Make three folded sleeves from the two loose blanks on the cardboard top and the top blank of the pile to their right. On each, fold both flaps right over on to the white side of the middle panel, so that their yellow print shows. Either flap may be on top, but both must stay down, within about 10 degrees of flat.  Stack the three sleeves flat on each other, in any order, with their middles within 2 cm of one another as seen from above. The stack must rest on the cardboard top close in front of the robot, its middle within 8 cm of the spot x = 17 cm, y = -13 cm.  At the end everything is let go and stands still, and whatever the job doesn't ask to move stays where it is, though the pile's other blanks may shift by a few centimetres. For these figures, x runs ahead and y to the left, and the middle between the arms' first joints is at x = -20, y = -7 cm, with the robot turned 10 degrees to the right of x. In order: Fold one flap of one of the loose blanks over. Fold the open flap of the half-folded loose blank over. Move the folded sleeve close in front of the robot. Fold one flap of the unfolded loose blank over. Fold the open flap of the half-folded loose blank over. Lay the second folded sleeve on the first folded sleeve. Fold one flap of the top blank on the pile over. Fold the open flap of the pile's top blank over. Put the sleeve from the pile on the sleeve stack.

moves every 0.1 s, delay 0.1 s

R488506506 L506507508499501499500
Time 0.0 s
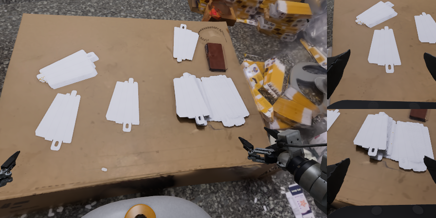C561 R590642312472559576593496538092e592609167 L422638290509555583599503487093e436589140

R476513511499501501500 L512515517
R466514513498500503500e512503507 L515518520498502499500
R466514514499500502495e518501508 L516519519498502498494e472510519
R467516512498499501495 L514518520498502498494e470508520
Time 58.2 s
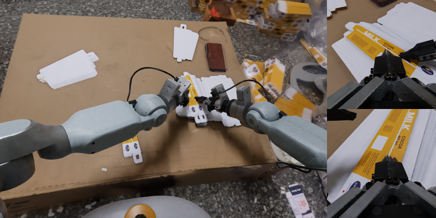C561 R563693369444562555577515562000e638596259 L554679370555555563578494438000e439612274

R507504501 L482467491499494498500
R507498501 L483470487498495497500
R507492501 L479477485498495497500
R507487502 L474482484498495498500
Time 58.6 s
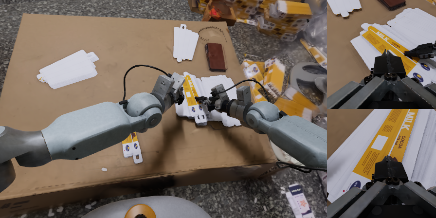C561 R563692368445563554577514562000e638595259 L543670366549556567583492445000e430612269

R505489504 L488486489499498498500
R504493505501502498514 L487487490500497498500e487504485
R503495505500504496513 L477489487499495498500e482505480
R501494505500505496511 L469490485498495498500
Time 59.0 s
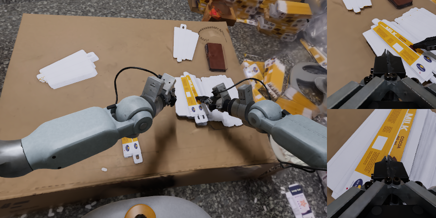C561 R564690368448565555579513560009e639594258 L533668361545557568586491451000e422613263

R501494505501503498500e500503496 L485490491499497498500
R502496504500503498514e500503495 L485491491500497498514
R503497504500505497513 L478493487499496498509
R499494504501505497510 L469493486498494498507
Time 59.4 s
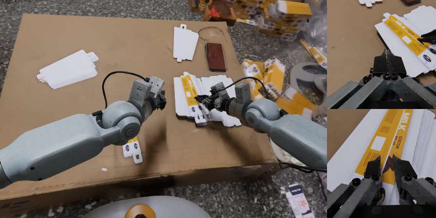C561 R564690369453568557582510556022e639595257 L523667356542559569589489456008e415612257

R500495503501503498500 L485491491499497498500
R500496503500503498514 L485492491499497498514
R502496505500505497513 L476494488499495498514
R500495504500505497510 L468495486499494498511e482499473
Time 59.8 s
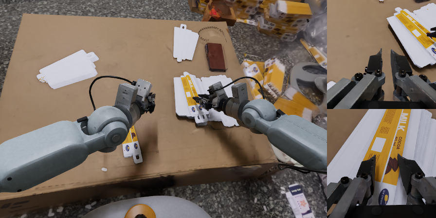C561 R563689369459570559585508551035e639595256 L512666352537560571592487462018e409611250

R500495504500503498500 L485495490499497498500e491502482
R501495504500503498514 L484494491499496498515
R502495505500505497513 L476494489499495498515
R500494505501505497509 L468496486499494499511
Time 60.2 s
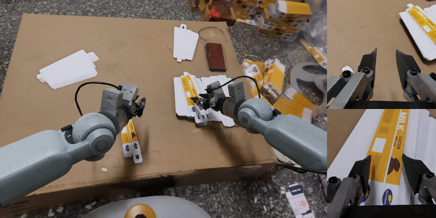C561 R563689369464572559588505547048e639596256 L502666347534561571594486468033e403610242

R500495504501503498500 L483495492499497499500
R501497503500503498514 L484495492499497498515
R502496504500505497514 L476495489499495498514e489496477
R500495504500505497510 L469498486499494498511e486493472
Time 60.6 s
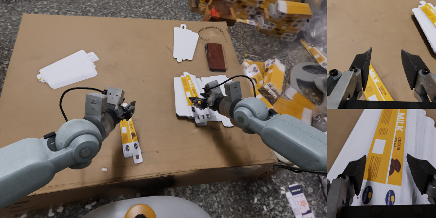C561 R562688368470574561591502542060e638597257 L491666343529563572596485475047e397606235

R500495504501503498500 L484496491499497498500
R501495505501503498508 L483496492499497499515
R502496505500505497508 L477496489499495498514
R500495504500505497506 L468500486499494499511
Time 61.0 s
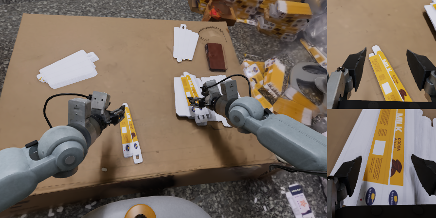C561 R562688368475575561593500538069e637599257 L481667338525565572597483481060e393603228

R500495504501503498500e499497506 L483498492500496499500
R501495505501504498500e499496508 L484499493499496499515e495495485
R504495505500505496500 L477501490499495498514
R501495504500504497500 L471503488499495499511
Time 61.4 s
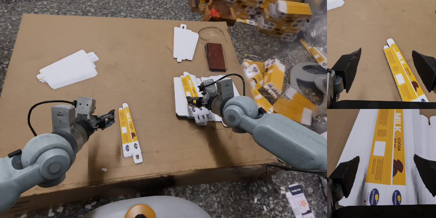C561 R561687368482576562595496532070e635599259 L471668333520566572598483488074e389599221

R499496504501503498500 L483501492499497499500
R502496504500503498500 L490503495500498498515
R502496504500503498500e499496508 L492506496500497498514
R503494506501503498500e500494509 L489509496499497499511
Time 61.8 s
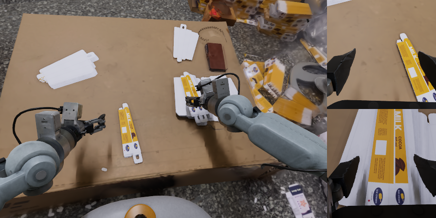C561 R560687368485577562596495529070e634601261 L464671330518567572598482492088e386595217

R503496505 L492506497
R504497504 L493505498500498499500
R504497504501502499500 L495504499e502503494
R504497504 L496503499500498499500e502504495
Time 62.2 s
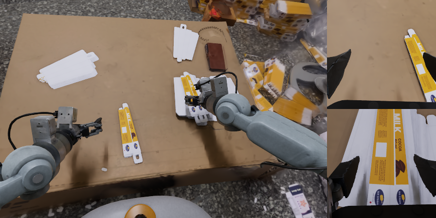C561 R560686369488577562596493528070e634599263 L461674328517568572598481495091e386594215

R501497503500502499500e500494508 L497501500
R501497502e501493509 L498501501
R502498502 L497501501500499499500
R502501499 L496501500
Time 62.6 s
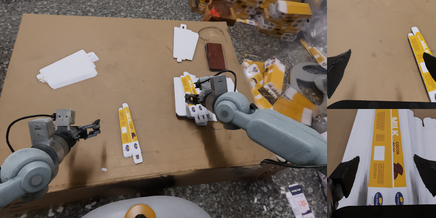C561 R560685369489577562596493527070e634598264 L459676328516568572598481496091e386594214

hold
L500498502
L502497502
L502497502
